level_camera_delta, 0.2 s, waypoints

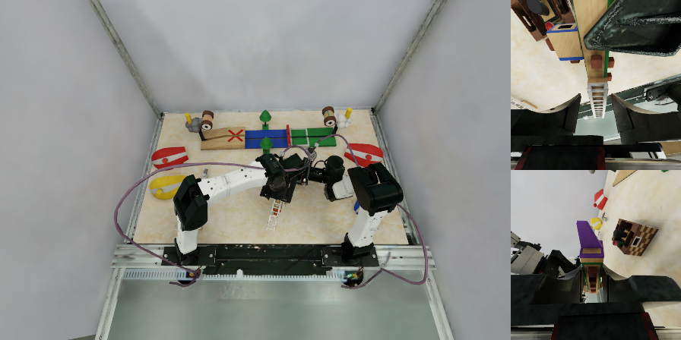R 91 850 443, -95 8 30, 15 97 20, 31. L 52 844 345, 15 97 18, 94 -8 -34, 62. Camera 972, -3 87 49, 100 4 0

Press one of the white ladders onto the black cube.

R501500505499504500469 L499498501501500499501
